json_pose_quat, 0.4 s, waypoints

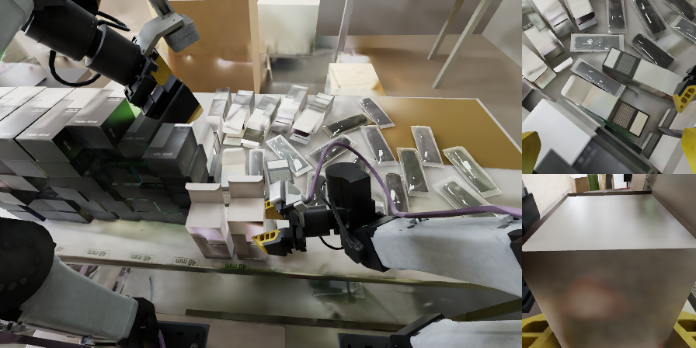R 196 32 120, -3 98 -22, 100 2 -6, 48. L 322 156 325, 35 -52 -77, -81 -59 3, 94. Camera -17 -1 550, 62 7 -78, 6 -100 -4
{"right": {"position": [0.196, 0.032, 0.120], "rotation": [0.463, -0.561, -0.543, -0.419], "gripper": 0.048}, "left": {"position": [0.322, 0.156, 0.325], "rotation": [0.164, 0.842, -0.422, 0.293], "gripper": 0.094}}

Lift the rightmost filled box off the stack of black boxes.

{"right": {"position": [0.197, 0.034, 0.103], "rotation": [0.457, -0.552, -0.543, -0.438], "gripper": 0.042}, "left": {"position": [0.311, 0.215, 0.352], "rotation": [0.037, 0.911, -0.290, 0.289]}}
